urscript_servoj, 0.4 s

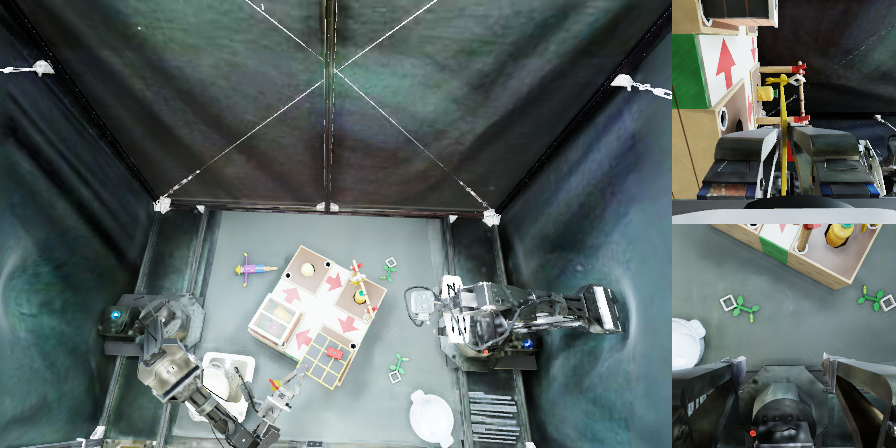R joints 1 -42 25 -1 93 1, -3 -291 284, 2 23 -97, 100 0 2, 59. L joints -44 38 6 78 102 136, -121 41 148, 89 -46 1, -1 -1 100, 3. Camera -220 -21 1244, 43 -1 -90, 3 -100 3
servoj([0.0105, -0.7281, 0.4351, -0.0088, 1.6204, 0.0200]) # right
rq_move(4) # right
servoj([-0.7747, 0.6551, 0.0991, 1.3603, 1.7850, 2.3786]) # left
rq_move(242) # left

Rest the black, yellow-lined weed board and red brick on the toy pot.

rq_move(0) # right
servoj([-0.9498, 0.3216, 0.3452, 1.3426, 1.8442, 2.4406]) # left
rq_move(255) # left
